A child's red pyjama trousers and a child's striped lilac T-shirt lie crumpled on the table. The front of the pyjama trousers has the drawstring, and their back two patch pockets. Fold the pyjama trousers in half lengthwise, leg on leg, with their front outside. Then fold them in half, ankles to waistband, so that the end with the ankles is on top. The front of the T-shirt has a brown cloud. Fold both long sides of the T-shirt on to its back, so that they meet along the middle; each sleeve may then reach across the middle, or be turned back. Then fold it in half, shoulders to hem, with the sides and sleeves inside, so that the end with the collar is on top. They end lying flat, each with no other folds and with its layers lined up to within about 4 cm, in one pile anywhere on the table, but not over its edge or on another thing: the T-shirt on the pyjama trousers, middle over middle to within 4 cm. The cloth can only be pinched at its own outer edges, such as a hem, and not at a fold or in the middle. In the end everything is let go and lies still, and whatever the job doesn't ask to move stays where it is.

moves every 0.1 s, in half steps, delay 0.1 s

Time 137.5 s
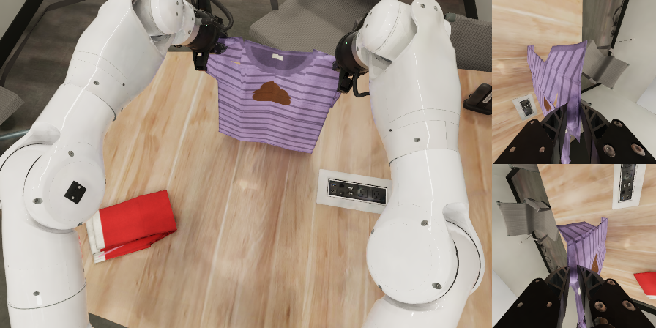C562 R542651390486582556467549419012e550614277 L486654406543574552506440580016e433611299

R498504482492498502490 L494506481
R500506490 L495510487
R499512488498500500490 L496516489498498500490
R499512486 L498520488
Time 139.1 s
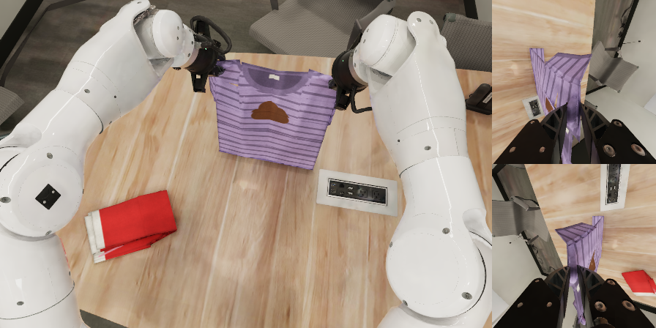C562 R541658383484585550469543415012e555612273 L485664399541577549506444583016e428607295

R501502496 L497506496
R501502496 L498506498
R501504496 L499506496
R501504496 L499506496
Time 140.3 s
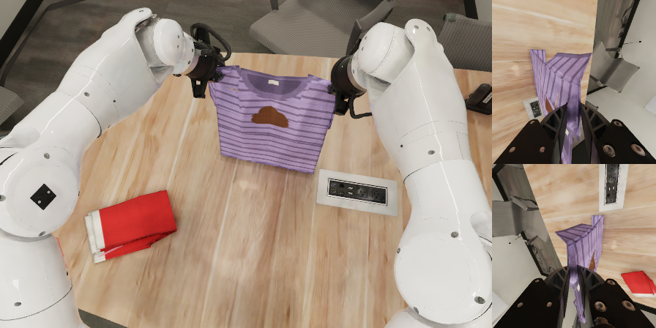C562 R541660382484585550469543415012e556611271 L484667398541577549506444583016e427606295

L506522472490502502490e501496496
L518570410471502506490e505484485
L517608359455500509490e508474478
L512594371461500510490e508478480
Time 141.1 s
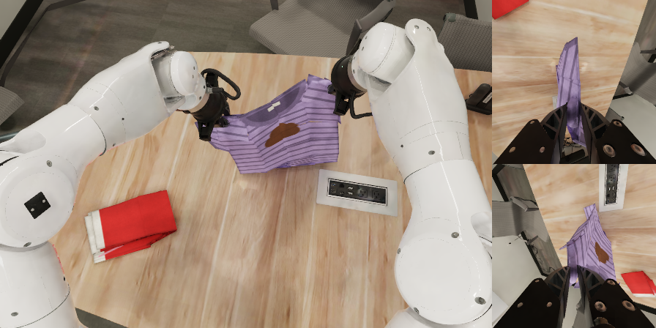C562 R541660381484585550469543415012e556611271 L487684375537589527509468594015e428602291

hold
hold
R504526472488498502490e509502496
R510580410463490508490e528506488
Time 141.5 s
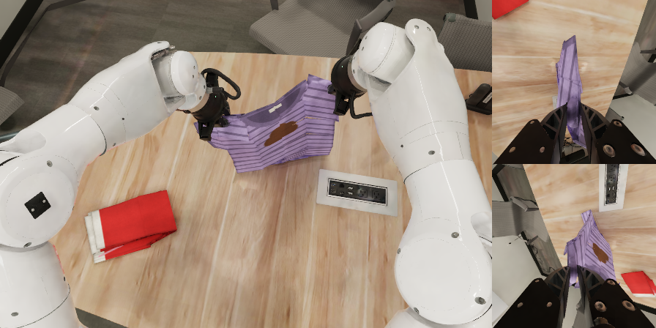C562 R541661380484586548469542415012e557611271 L487684375537589527509468594015e428602291

R513614358443482512490e541510481
R511592375453484510490e534510485
R505540444478494505490e515506493
R499510486494498501490
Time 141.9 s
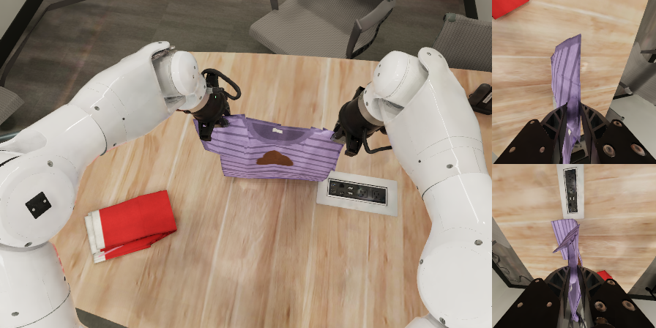C562 R543678359475595519475513404012e563612268 L487684375537589527509468594015e428602291

hold
hold
hold
hold
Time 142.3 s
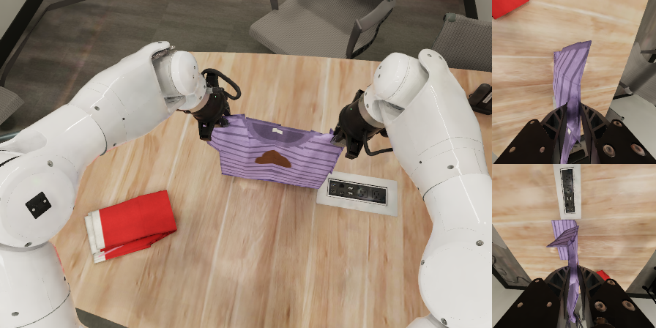C562 R543678358474595518476512404012e563613268 L487684375537589527509468594015e428602291

hold
hold
hold
hold
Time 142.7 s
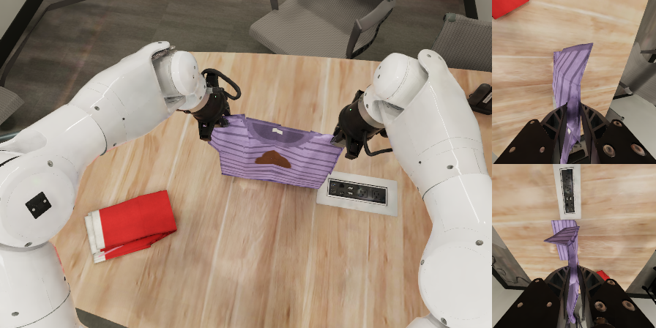C562 R543679358474595518476512404012e563613268 L487684375537589527509468594015e428602291

hold
hold
hold
hold
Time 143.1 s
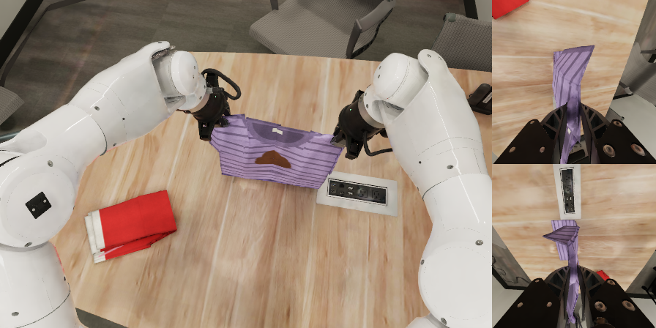C562 R543679358474595518476512404012e563613268 L487684375537589527509468594015e428602291

hold
R496504491 L496504489
R492508481496498501490 L492506479504500499490
R491508475 L488508474
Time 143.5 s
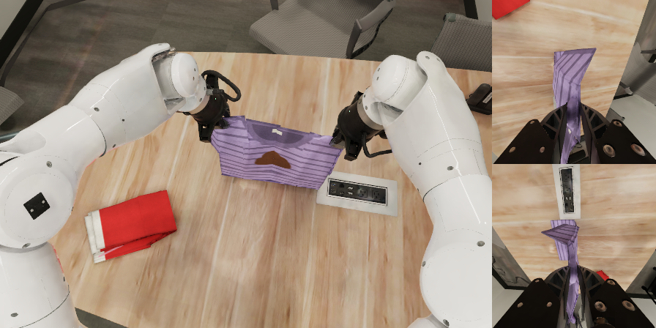C562 R542679357474595517476511403012e564613267 L487685373537589527509467594015e428602291

R493508475496498501490 L488508472
R493506477 L490506473502500500490
R493506477496498501490 L491506475504500499490
R493508475 L490508473
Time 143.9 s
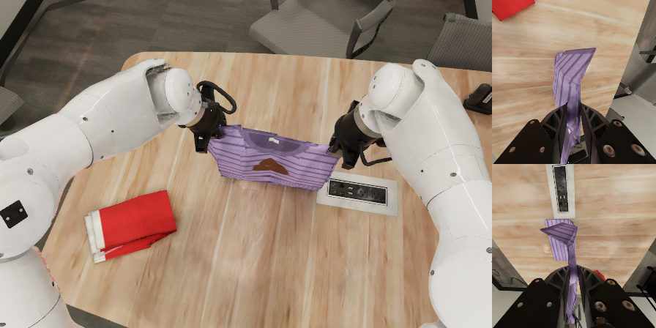C562 R541681352473595514478508403012e566611265 L485686368537588529508466594015e424599287

R493508475496496501490 L488508472504502499490
R493508475 L488506474
R493508477496498501490 L491506475
R495508477e498488490 L493508475504500497490
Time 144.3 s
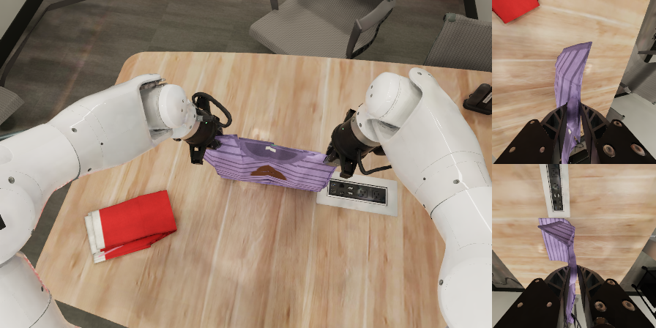C562 R539683347472595511480506402012e567610263 L483688363537588531508464593015e421596283

R493508477496498501490e496486489 L493508475
R493510475496496499490 L490510471
R493512475 L490510473504502499490
R494508479498498500490 L493508475
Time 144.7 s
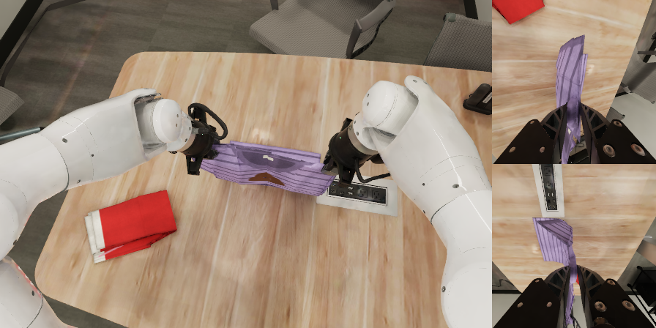C562 R537685342472596508482503402012e567609261 L481690358538587533508462592015e418595281

R495510478 L493512475
R495514477498498500490 L493512477
R495514475 L493514475502500500490
R493514477 L495514475
